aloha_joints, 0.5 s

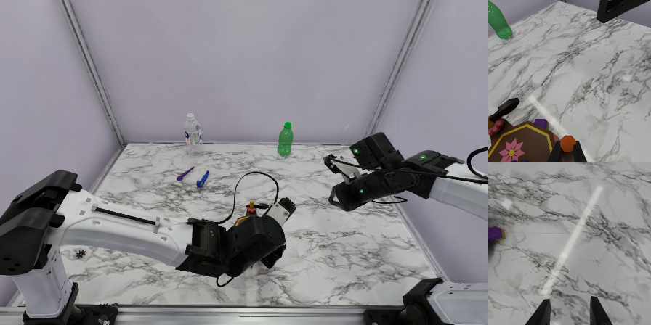R joints 30 66 56 -48 1 1, 254 -256 177, 47 25 -85, 47 -88 0, 28. L joints -83 107 73 -3 -36 -17, 163 -85 159, 67 -56 -49, -69 -71 -13, 11. Camera -174 1 659, 77 -1 -64, 0 -100 1
[-1.443, 1.868, 1.270, -0.060, -0.624, -0.292, 0.12, 0.521, 1.150, 0.970, -0.835, 0.010, 0.025, 0.30]

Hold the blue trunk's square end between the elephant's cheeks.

[-1.414, 1.765, 1.108, 0.261, -0.705, -0.627, 0.00, 0.536, 1.173, 0.966, -0.753, -0.062, 0.121, 0.29]
